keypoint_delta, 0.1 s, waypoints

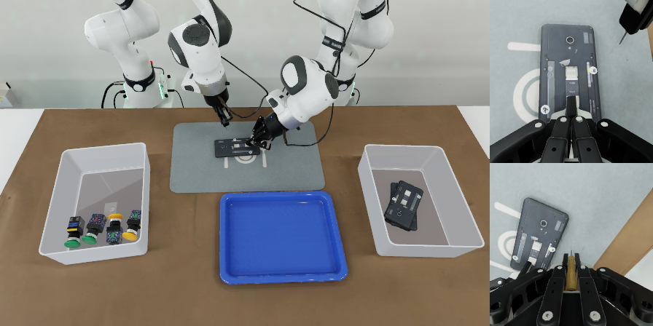R -52 779 728, 17 98 7, -49 2 87, 11. L 34 827 677, -62 79 4, -7 -11 99, 0. Camera 853, 2 81 58, 100 -2 0

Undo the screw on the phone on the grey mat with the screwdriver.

R517510485472503509489500492 L500500500500500500500500500
